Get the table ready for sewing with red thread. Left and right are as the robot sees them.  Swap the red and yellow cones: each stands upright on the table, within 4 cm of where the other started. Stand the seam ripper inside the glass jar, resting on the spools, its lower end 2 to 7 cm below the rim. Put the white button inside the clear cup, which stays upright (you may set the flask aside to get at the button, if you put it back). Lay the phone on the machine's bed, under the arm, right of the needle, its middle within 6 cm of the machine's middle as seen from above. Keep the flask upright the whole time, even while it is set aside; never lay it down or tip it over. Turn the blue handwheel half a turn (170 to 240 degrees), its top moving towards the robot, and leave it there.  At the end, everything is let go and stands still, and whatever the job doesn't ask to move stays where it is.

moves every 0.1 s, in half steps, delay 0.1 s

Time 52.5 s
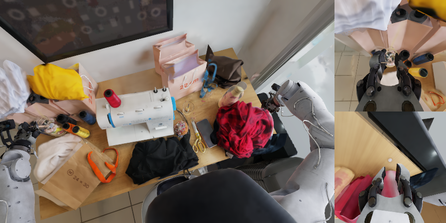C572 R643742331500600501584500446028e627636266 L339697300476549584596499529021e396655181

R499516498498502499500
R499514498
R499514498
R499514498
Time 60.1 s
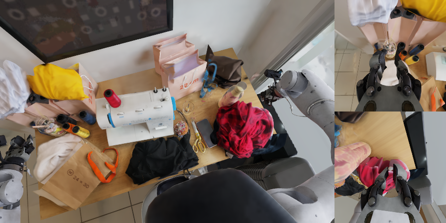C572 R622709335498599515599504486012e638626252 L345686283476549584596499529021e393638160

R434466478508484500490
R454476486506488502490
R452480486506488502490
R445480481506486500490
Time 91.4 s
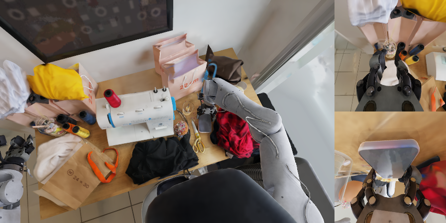C572 R555752320496593464600501491083e587650283 L345686283476549584596499529021e393638160

R503492505
R503494503
R505494506
R505496506
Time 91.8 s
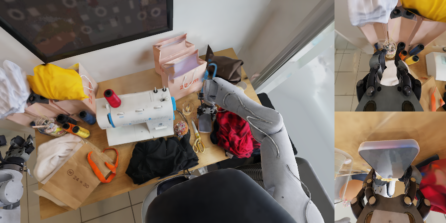C572 R555751320496593464600501491083e587650283 L345686283476549584596499529021e393638160

R503496505
R501496502
hold
hold
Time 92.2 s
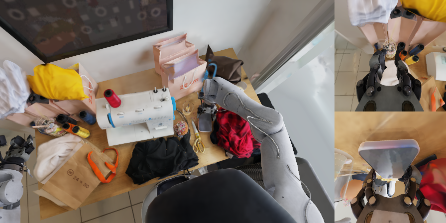C572 R555750321496594465600500490083e588649283 L345686283476549584596499529021e393638160

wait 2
R498478499
R496454501
R492420500501492502490
R492398493503482503490
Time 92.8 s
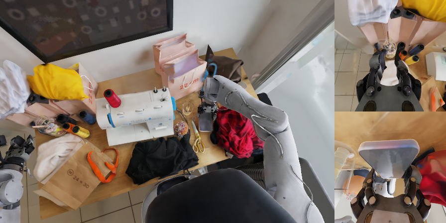C572 R555742320497593464600500492083e592644284 L345686283476549584596499529021e393638160

R489402488505476504490
R490416484505474504490
R492438477506470502490
R493450475506466502490
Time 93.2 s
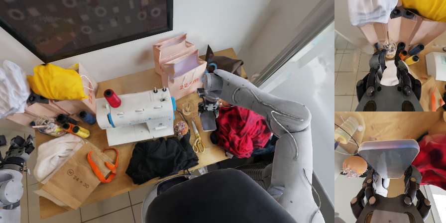C572 R553727317501594467600501508083e598634284 L345686283476549584596499529021e393638160

R493462469503462503490e509454498
R495470469503460503490e507454498
R499478470506458502490
R497484470505458504490
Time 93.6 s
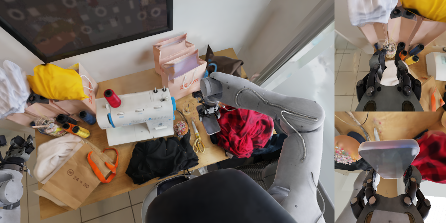C572 R552720311509595471594502534083e600626283 L345686283476549584596499529021e393638160

R497490468503458503490
R497492468503458503490
R495492467503458503490e499466498
R497492468503460503490e497464497
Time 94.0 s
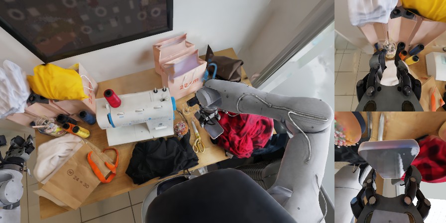C572 R552718304515596477581502559083e602621283 L345686283476549584596499529021e393638160

R497492468504458501490
R495494469506458502490
R491494466504458501490
R490494466504458501490
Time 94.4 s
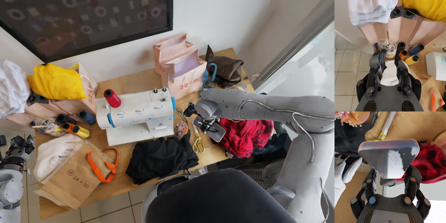C572 R551717298520597485561500579083e602616282 L345686283476549584596499529021e393638160

R487494467504458501490
R485494466504458501490e479468500
R478496468504458499490e470468503
R476494470505456497490
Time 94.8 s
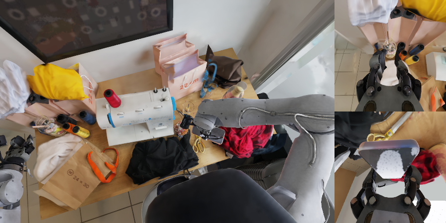C572 R549716292523597494537497593083e600612282 L345686283476549584596499529021e393638160

R461496469502456499490
R455498470502458499490
R444498473503458497490
R440500471503456497490e422484510
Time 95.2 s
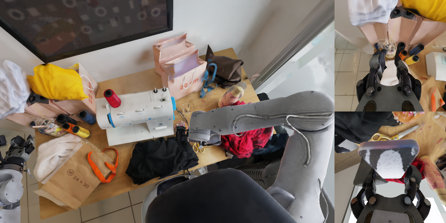C572 R542715287525597505509493599083e591609283 L345686283476549584596499529021e393638160

R435500472504456495490
R434500476504456495490
R430500477504456495490
R428502476504458495490
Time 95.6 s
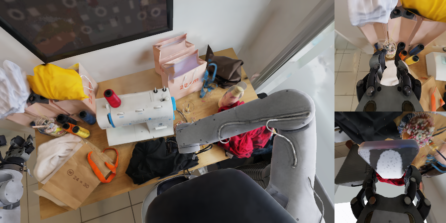C572 R530714282525596515480490597083e576606284 L345686283476549584596499529021e393638160

R426502476504458495490
R426502476504458495490
R426502476504458493490e413492478
R426502476504458493490e414490472
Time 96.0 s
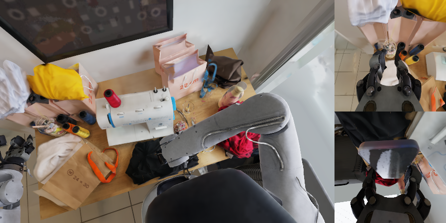C572 R516714279523594525453488588083e561606283 L345686283476549584596499529021e393638160

R425502477504456495490
R423502479504456495490
R423504477504458495490
R424506475504460495490
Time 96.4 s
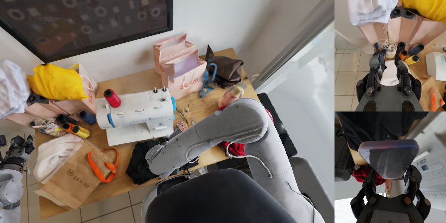C572 R500714275517592536427487567083e545606277 L345686283476549584596499529021e393638160

R424506475504460493490
R423508477506458495490
R423510477506458495490
R427510478504458493490e463538485
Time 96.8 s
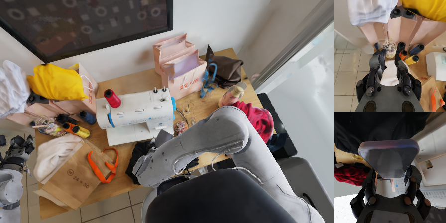C572 R487715272510590543413487547083e536608272 L345686283476549584596499529021e393638160

R427512484504460493490e471546491
R431518487504462495490
R435522493506462493490
R440524497509460492490e480550492
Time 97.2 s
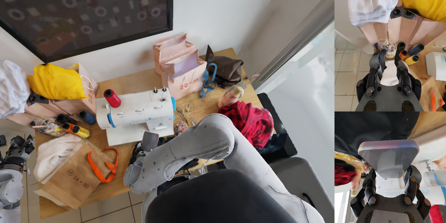C572 R473717271500587549403489520083e529615269 L345686283476549584596499529021e393638160

R450528506511462491490e489560501
R460534507509466492490
R470534524511468491490
R481532536514470489490
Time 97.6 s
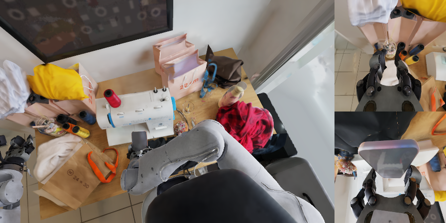C572 R462723275489582556401494489083e527624268 L345686283476549584596499529021e393638160

R492522525509484492490e505534506
R496516522504492493490e510534509
R492514525501494496490
R493512531
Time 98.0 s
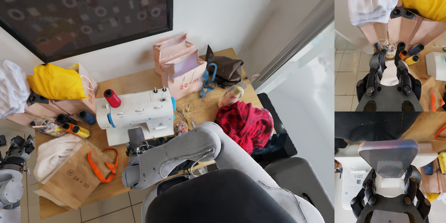C572 R459726281486580559402498480083e527629268 L345686283476549584596499529021e393638160

R496512526503496497490
R500508515
R499506510
R497506510
